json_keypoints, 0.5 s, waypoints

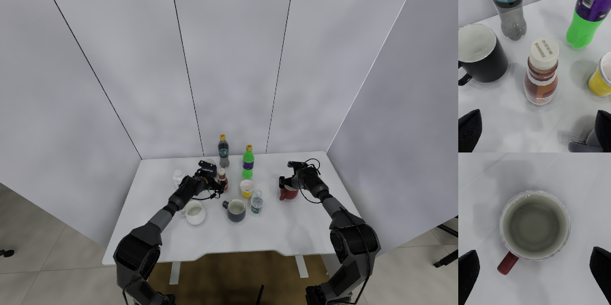R 416 -284 125, 39 -8 -92, -18 -98 1, 100. L 431 99 168, 59 -28 -76, -43 -90 0, 100. Camera -77 25 891, 69 -1 -72, -4 -100 -3
{"right": {"points": [369.1, -274.3, 234.8, 426.2, -224.6, 124.0, 405.1, -342.6, 125.1]}, "left": {"points": [360.8, 132.9, 258.9, 405.4, 45.3, 167.6, 457.1, 153.4, 167.8]}}

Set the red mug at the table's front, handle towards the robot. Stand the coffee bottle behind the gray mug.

{"right": {"points": [394.7, -281.1, 205.7, 451.7, -231.5, 94.9, 431.0, -349.5, 96.2]}, "left": {"points": [394.7, 110.6, 244.8, 444.8, 36.9, 152.8, 484.1, 117.3, 153.4]}}
